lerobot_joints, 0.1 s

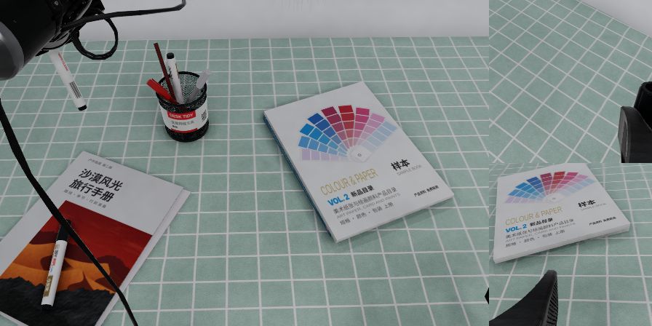R joints 5 1 1 9 21 -2, 161 -290 133, 92 11 -37, 8 -99 -10, 100. L joints -16 102 -98 43 53 -64, 508 291 241, 67 41 -63, 55 -84 4, 16. Camera 17 39 569, 61 -2 -79, -4 -100 0
{"right_j1.pos": 5.2, "right_j2.pos": 0.7, "right_j3.pos": 1.3, "right_j4.pos": 9.2, "right_j5.pos": 20.6, "right_j6.pos": -2.0, "right_grip.pos": 100, "left_j1.pos": -16.2, "left_j2.pos": 102.5, "left_j3.pos": -98.2, "left_j4.pos": 43.5, "left_j5.pos": 52.8, "left_j6.pos": -64.1, "left_grip.pos": 16}

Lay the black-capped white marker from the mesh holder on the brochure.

{"right_j1.pos": 5.2, "right_j2.pos": 0.7, "right_j3.pos": 1.3, "right_j4.pos": 9.2, "right_j5.pos": 20.6, "right_j6.pos": -2.0, "right_grip.pos": 100, "left_j1.pos": -9.1, "left_j2.pos": 100.9, "left_j3.pos": -91.6, "left_j4.pos": 31.7, "left_j5.pos": 57.8, "left_j6.pos": -43.8, "left_grip.pos": 0}
